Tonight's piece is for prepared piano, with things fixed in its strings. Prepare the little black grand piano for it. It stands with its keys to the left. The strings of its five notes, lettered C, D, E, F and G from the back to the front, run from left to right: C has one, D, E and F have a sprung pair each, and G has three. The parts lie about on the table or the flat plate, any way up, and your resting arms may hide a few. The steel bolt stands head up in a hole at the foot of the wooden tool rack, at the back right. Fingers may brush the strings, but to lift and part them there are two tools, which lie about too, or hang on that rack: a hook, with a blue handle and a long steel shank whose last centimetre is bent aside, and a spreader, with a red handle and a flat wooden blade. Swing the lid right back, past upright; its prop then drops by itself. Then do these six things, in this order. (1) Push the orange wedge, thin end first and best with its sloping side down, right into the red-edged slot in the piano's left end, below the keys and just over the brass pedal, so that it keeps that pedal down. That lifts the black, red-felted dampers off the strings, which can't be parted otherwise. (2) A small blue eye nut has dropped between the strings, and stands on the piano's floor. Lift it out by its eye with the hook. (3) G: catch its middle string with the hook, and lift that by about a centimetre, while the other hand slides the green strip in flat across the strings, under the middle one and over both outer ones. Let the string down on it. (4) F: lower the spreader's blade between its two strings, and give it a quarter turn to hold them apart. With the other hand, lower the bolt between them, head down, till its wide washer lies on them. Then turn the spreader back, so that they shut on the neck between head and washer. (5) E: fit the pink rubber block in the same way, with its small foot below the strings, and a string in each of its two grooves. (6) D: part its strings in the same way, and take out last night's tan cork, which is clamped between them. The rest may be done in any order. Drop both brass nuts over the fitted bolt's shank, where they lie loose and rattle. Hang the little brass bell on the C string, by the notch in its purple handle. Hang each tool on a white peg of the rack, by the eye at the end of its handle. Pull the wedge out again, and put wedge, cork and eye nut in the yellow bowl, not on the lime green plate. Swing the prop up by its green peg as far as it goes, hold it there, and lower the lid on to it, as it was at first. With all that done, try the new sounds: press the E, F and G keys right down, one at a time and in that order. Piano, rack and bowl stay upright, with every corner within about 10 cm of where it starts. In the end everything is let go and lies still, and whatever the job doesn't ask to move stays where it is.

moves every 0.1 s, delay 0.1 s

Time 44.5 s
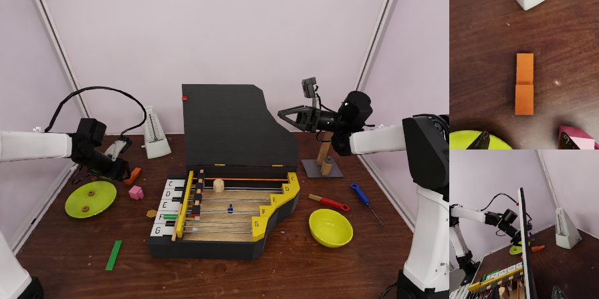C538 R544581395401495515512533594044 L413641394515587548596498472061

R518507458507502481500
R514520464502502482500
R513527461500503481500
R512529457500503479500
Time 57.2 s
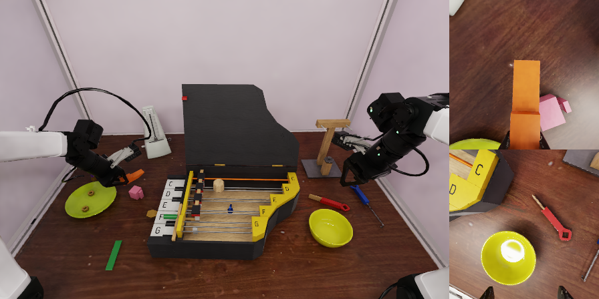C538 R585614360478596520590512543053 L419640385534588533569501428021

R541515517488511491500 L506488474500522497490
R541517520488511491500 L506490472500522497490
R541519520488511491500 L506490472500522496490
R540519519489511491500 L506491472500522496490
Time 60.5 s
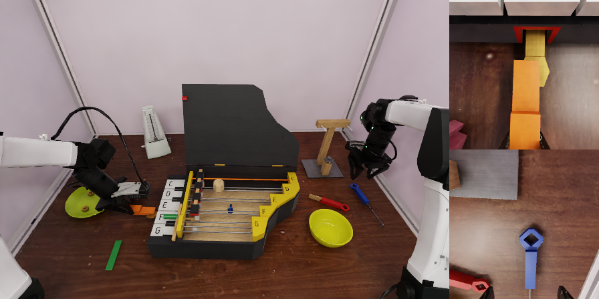C538 R613640388500600497600500509053 L431648362547588500497502400021

R506500493497500499500 L506496492496501495490
R505500494497500499500 L506496492496501495490
R505500494497500499500 L506496492496501495490
R505500494497500499500 L506496492496501495490
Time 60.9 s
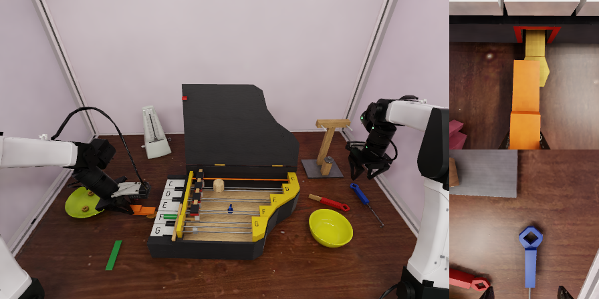C538 R613640388500600497600501509053 L432647362548588500497502400021

R505500494497500499500 L505497493496501496490
R505500494497500499500 L503498493496500497490
R505500495497500499500 L502499494497500498490
R505500495 L501499496
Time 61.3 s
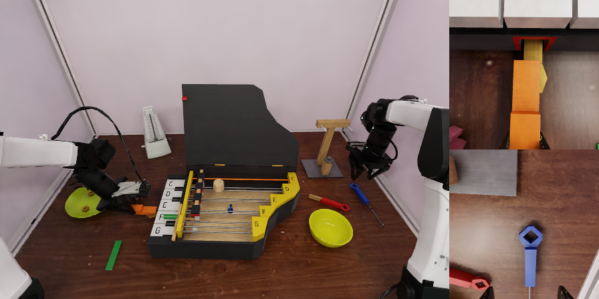C538 R614639387500600496600501509053 L433647361550586499497501400021

R504500497 L500499496
R503500499 L499500496
R502500500 L499500496
R502501500 L499500496
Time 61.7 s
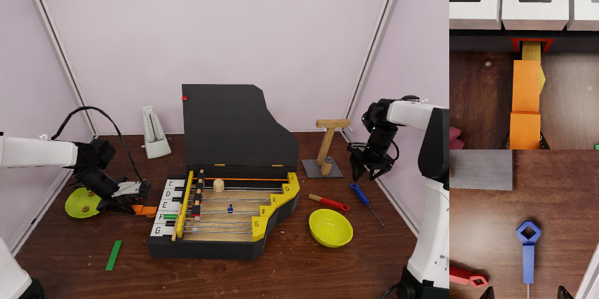C538 R614639387500600495600500509053 L433647361551586499497500400021

R502500500 L499500496
R502500500 L499500496
R502500500 L499500496
R502500500 L499500497
R502500500
hold
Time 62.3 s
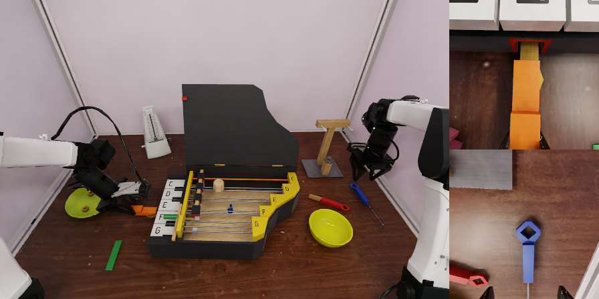C538 R614639387500600495600500509053 L433647360551586498497499400021

hold
hold
hold
R500501502
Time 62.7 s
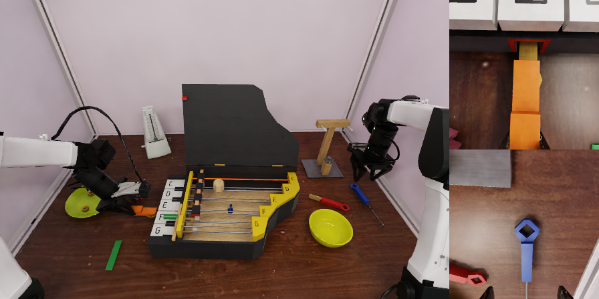C538 R614640386501600494600500509053 L433647360551586497497499400021

R500501502
R500500502 L502500500
R500499502 L504501499
R500499502 L507501499
R500499502 L509502498
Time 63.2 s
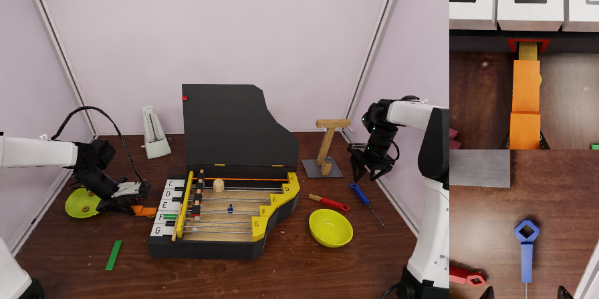C538 R614640386501600494600500509053 L433647360551586497497499400021

L510501498
L509501500
L508501502
L506500504
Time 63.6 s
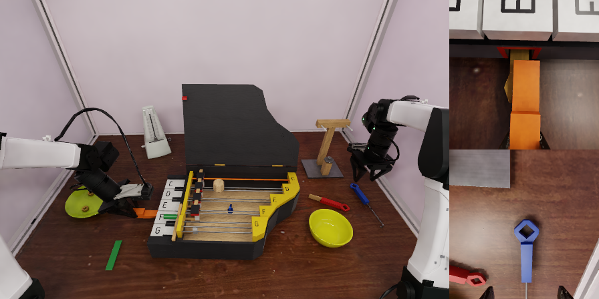C538 R614640386501600494600500509053 L435647358551586495496496400021

L505500504
L503500505
L503500505
L503500505
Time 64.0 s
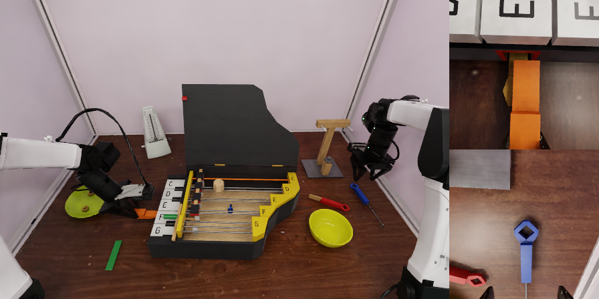C538 R614640387501600494600500509053 L436648358551586495497496400021

L503500505
L503500505
L503500505
L502499505
L501499504
L500500503
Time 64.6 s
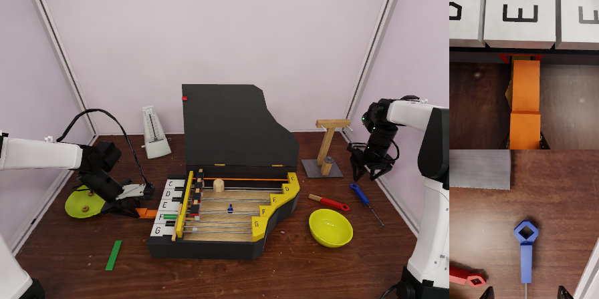C538 R614640387501600494600500509053 L436648359551586496497498400021

L500500502
hold
hold
hold
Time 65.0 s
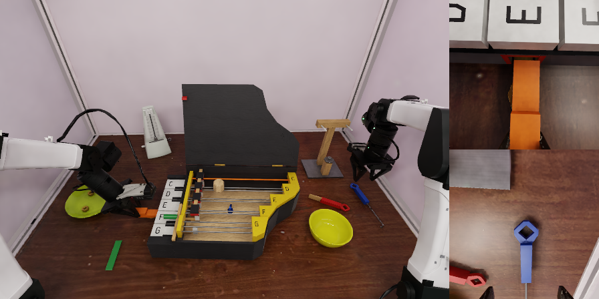C538 R614640387501600494600500509053 L437648359551586497497498400021

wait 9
L501500500
L503500500
L508500500
L511500500
L515499499
L515499499
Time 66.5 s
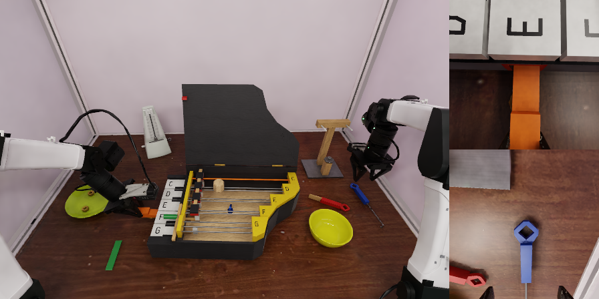C538 R614640387501600494600500509053 L440648359551586497496499400021

L515499499
L514499499
L511499499
L510499500
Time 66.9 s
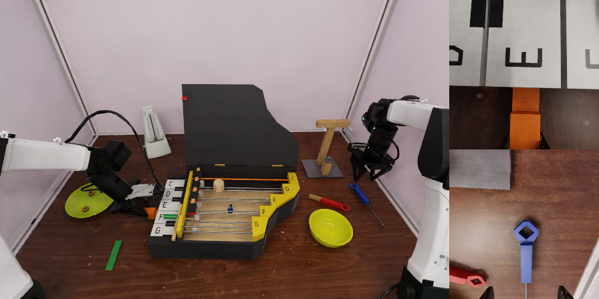C538 R614640387501600494600500509053 L443648359551586498497499400021

L510499499
L511499499
L510499500
L511499500
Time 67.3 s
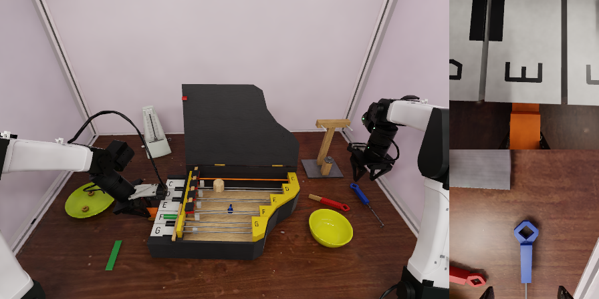C538 R614640387501600494600500509053 L445647359551586498498499400021

L512499500
L510500500
L508500500
L505501500
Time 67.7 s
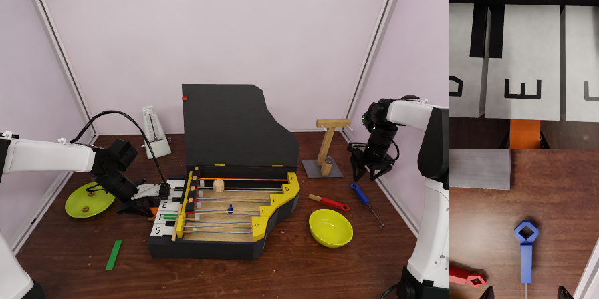C538 R614640387501600494600500509053 L447647359551586498497500400021

L502501500
L502501500
L502501500
L502501500
L502501500
L502501500
hold
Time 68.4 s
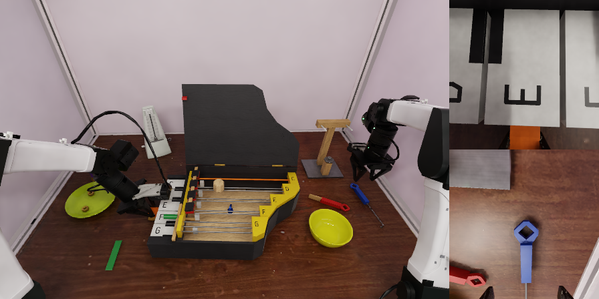C538 R614640387501600494600500509053 L448647359551586498497499400021

hold
hold
hold
hold
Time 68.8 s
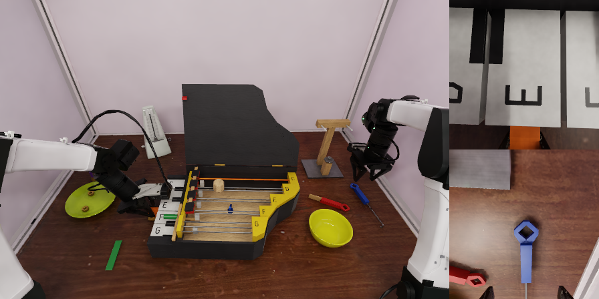C538 R614640387501600494600500509053 L448647359550586497497498400021

hold
L501501500500500500520
L501501500500500500520
L501500500500500500519
L499497502
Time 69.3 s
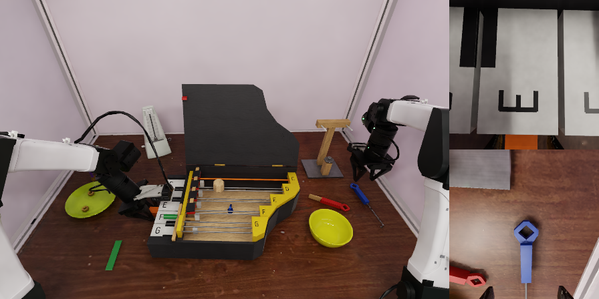C538 R614640387501600494600500509053 L449649358550587495496496400040

L497495504
L497494505
L494489506502498499500
L490483507502498499500
L485470507502498499500
L481458506503498499500
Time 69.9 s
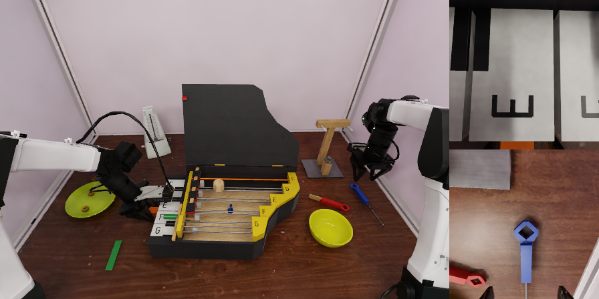C538 R614640387501600494600500509053 L448647358549587494496495400040

L480456506503498499500
L481457503504499498500
L486469500503500498500
L489480499
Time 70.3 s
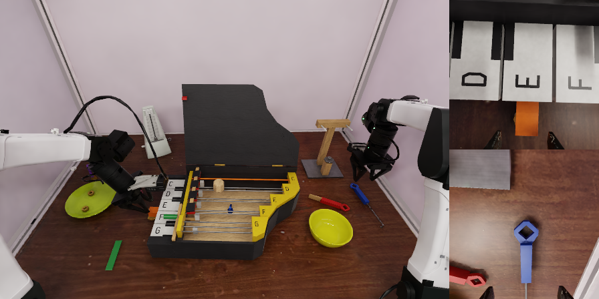C538 R614640387501600494600500509053 L445639360549587496497496400040

L492485499
L493486502503500498500
L494485504504499498500
L494485505505499498500
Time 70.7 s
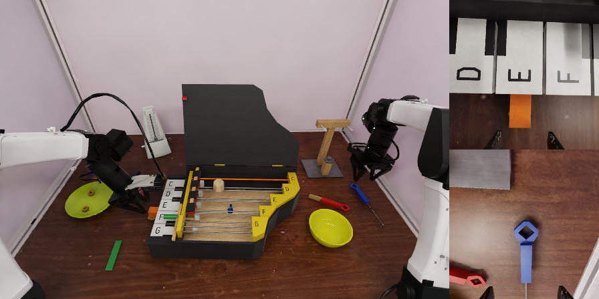C538 R614640387501600494600500509053 L444639358549587493497494400040

L495485505505499498500
L495485505505499498500
L495485505505499498500
L494485505505499498500
L494485505505499498500
L495487505504499498500
L495489504504499498500
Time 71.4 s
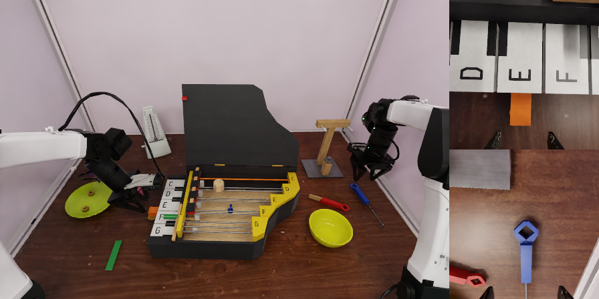C538 R614640387501600494600500509053 L444637358549587495497495400040

L495490504503500498500
L495491504503500498500
L496491504503500498500
L496491504503499498500
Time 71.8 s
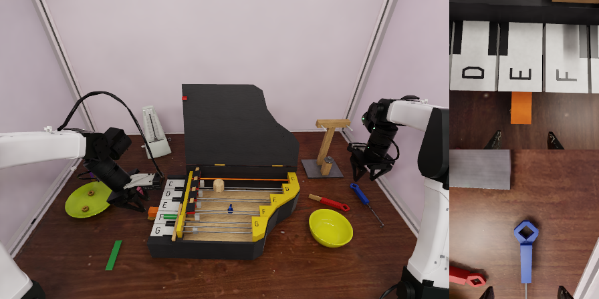C538 R614640387501600494600500509053 L444637358549587495497496400040

L496491504503499498500
L496491504503499498500
L497491504503499498500
L496491504503499498500
L496491504503499498500
L496491504503499498500
R500506500 L496491504503499498500
R500513500 L497491504503499498500
R501522499 L497491503503500498500
R501529496 L499493502
R500532494 L500495501
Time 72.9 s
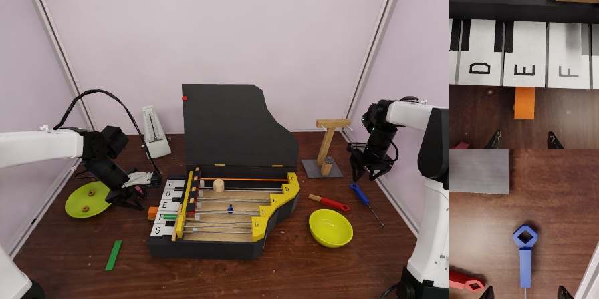C538 R615643387501600495600500509053 L443636359549587497497498400040

R501526495 L500496501
R501522497 L500496501
R501518497 L500496501
R501518496 L500496500
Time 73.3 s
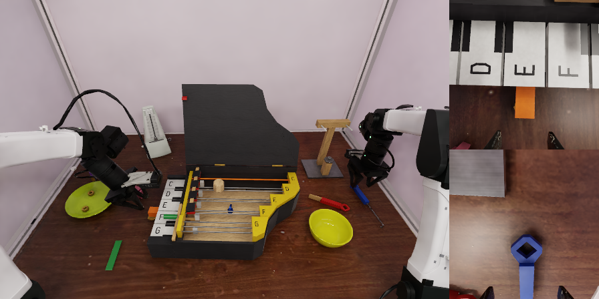C538 R615648387501600496600500509053 L442636359550587497497498400040

R500519494 L501497500
R500517494 L501497499
R500517493 L501498499
R500516494
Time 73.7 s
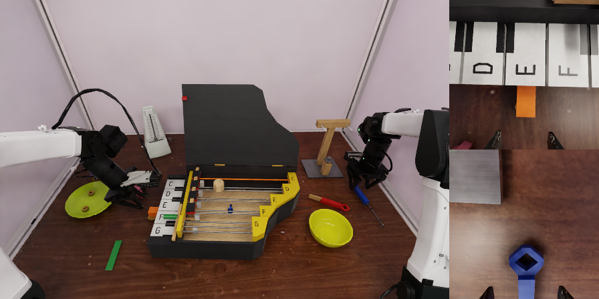C538 R615651387501600496600499509053 L442635359550587497497498400040

R500515493
R500513493
R500511493
R500509493
